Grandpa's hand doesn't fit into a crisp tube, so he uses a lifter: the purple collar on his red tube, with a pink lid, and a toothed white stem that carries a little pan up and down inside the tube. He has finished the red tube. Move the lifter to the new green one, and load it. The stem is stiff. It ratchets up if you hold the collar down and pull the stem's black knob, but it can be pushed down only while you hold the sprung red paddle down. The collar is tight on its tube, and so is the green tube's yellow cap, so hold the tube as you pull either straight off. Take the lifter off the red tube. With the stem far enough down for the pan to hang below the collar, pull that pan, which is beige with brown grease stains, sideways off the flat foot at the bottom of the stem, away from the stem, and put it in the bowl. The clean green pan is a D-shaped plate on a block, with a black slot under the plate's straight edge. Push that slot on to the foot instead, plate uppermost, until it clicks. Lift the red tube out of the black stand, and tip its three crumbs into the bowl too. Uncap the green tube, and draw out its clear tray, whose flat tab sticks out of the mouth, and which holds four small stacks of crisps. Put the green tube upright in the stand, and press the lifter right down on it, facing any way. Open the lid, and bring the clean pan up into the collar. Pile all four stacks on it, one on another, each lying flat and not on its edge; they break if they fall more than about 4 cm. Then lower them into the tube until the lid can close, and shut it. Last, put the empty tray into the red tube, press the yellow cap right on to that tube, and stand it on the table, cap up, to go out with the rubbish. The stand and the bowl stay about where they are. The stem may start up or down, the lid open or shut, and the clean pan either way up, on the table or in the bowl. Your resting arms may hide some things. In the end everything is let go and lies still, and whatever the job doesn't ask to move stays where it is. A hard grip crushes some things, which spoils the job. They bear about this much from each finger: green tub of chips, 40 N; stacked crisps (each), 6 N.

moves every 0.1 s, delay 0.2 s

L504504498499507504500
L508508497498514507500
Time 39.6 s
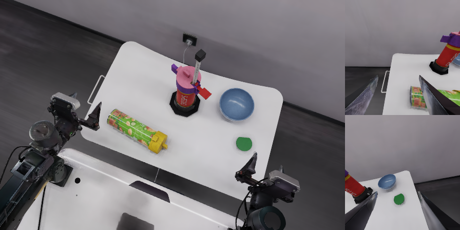C573 R579685272535522591589523460088 L437683322536530589593499463088

L512510495497520509500
L514506495499522509500
L515503495501522509500
L515503495501522509500
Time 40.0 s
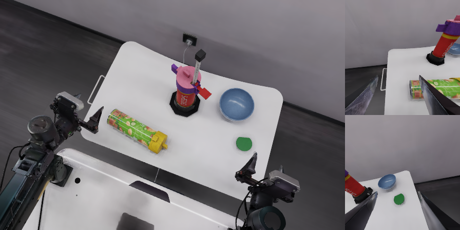C573 R579685272535522591589523460088 L439688321546538580586504449088

L513503496501522509500
L513504496501522509500
L513504496501522509500
L512505496501521509500
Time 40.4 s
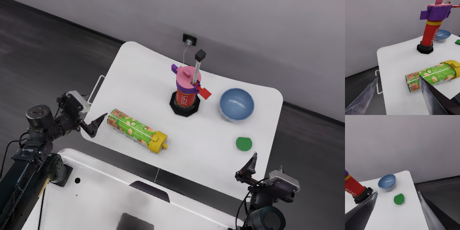C573 R579685272535522591589523460088 L443692319560547564569510428088

L511506495500521509500
L511509493499521509500
L511509493499521509500
L511509493499521509500
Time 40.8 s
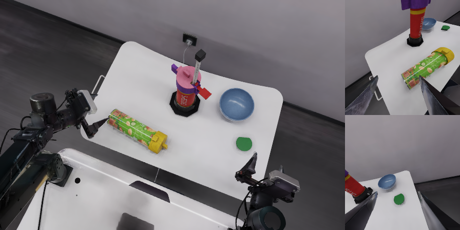C573 R579685272535522591589523460088 L447695318568557547547515413088

L511508492498521508500
L511509491497521508500
L511509491497521508500
L510510491497521508500
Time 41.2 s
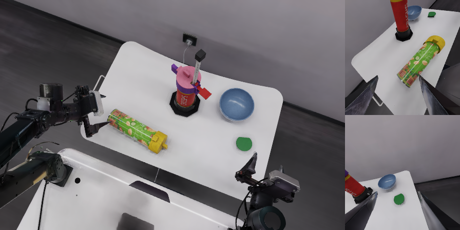C573 R579685272535522591589523460088 L450699316569566528522517404088

L508510491497520509500
L508511491497520510500
L508511491497520510500
L507511491497520510500
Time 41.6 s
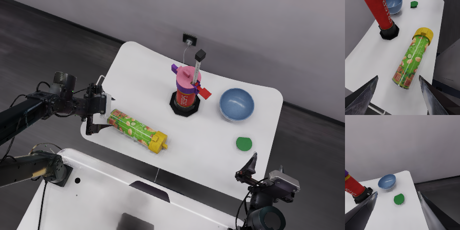C573 R579685272535522591589523460088 L454703314566575508495514401088

L506509491497518509500
L504508492497515507500
L503507492497513506500
L503506492496512506500
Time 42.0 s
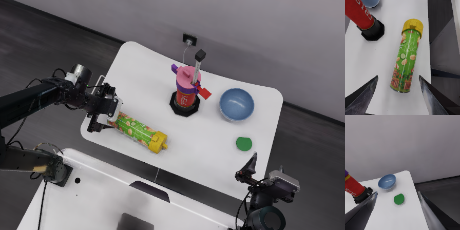C573 R579685272535522591589523460088 L457706312556582491471510405088

L503505492496511506500
L502505492496511506500
L501504493497509505500
L500502494498505503500
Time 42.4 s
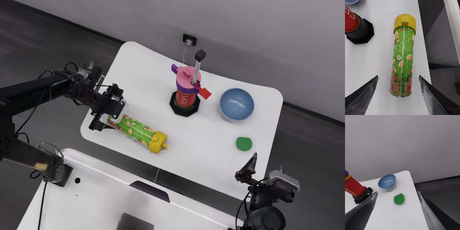C573 R579685272535522591589523460088 L459709311548586481456505410088

L499500495498502501500
L499500496
L499500496
L499499496
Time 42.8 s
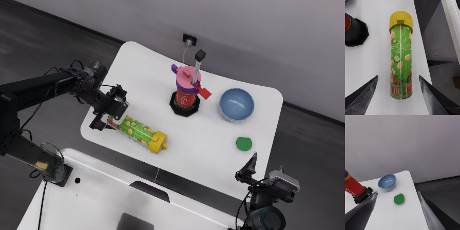C573 R579685272535522591589523460088 L460710310544587478451503413088

L499499496
L499499496
L499499496
L499499496
L499499496
L499499497
L500499498
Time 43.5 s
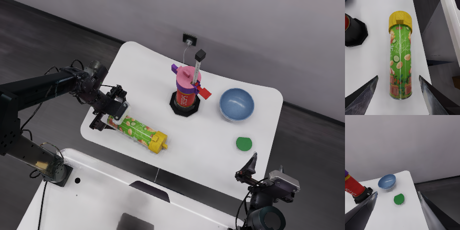C573 R579685272535522591589523460088 L459710310544587477451502413088

hold
hold
R500499500498500501500 L507510496
R500499500496500502500 L512521493
R488492508498492501492 L515527493
